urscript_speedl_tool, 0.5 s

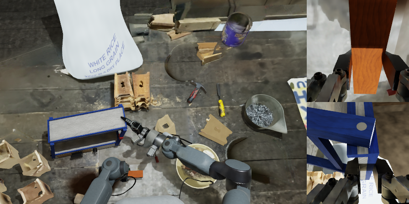R -149 1216 482, -84 0 55, 0 -100 0, 16. L -122 1435 238, 18 98 7, -4 -6 100, 36. Camera 1494, 1 90 43, 100 -1 0

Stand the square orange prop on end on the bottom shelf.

speedl(in_tool([0.000, 0.000, 0.000, 0.00, 0.00, 0.00]), a=5) # right
rq_move(249) # right
speedl(in_tool([0.108, 0.055, -0.069, -0.42, 0.67, 0.75]), a=5) # left
rq_move(205) # left
